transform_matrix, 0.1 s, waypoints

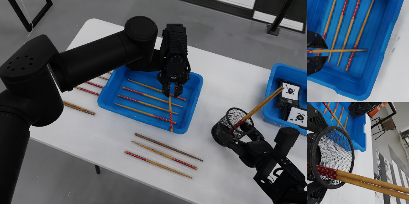R 515 -55 94, 64 66 -41, 55 -75 -36, 86. L 537 151 115, 3 -2 -100, 37 -93 3, 17. Camera 136 43 835, 42 18 -89, 40 -92 0
right matrix: 0.543 0.548 0.636 0.515 -0.007 -0.754 0.656 -0.055 0.840 -0.361 -0.406 0.094; gripper: 0.086
left matrix: 0.927 0.375 0.031 0.537 0.375 -0.927 -0.018 0.151 0.022 0.029 -0.999 0.115; gripper: 0.017

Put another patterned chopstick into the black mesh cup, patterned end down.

right matrix: 0.532 0.550 0.644 0.516 -0.004 -0.759 0.652 -0.055 0.847 -0.349 -0.402 0.094; gripper: 0.045
left matrix: 0.919 0.394 0.008 0.541 0.394 -0.919 0.000 0.156 0.007 0.003 -1.000 0.107
